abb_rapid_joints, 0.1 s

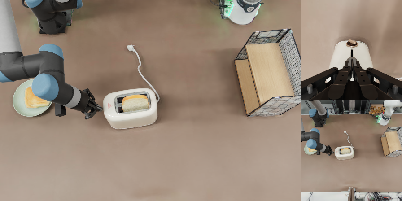R joints -172 -69 96 -117 -70 90, 564 299 167, -4 34 -94, -99 -14 0, 1. Camera 867 527 1076, -34 0 -94, 5 100 -2
MoveAbsJ [-172.1,-69.5,96.4,-117.2,-69.9,90.0], vmax, fine, tool0;
g_MoveTo 1.0;

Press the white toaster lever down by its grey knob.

MoveAbsJ [-172.2,-68.1,97.9,-119.9,-69.9,89.8], vmax, fine, tool0;
g_MoveTo 0.0;
